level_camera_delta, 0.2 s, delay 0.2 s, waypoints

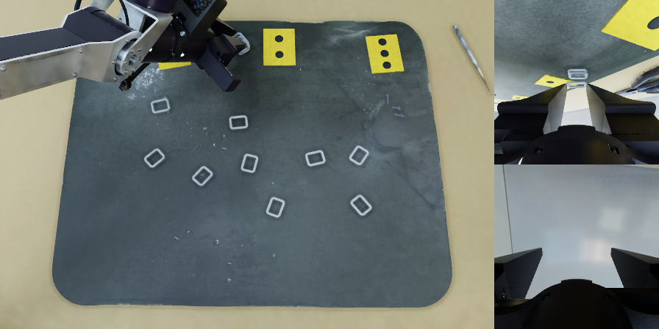R 350 532 244, 18 -2 98, -98 12 18, 88. L -24 673 431, 59 69 42, -58 0 81, 24. Camera 706, -1 94 35, 100 1 0

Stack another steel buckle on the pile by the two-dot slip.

L501510504499501500512
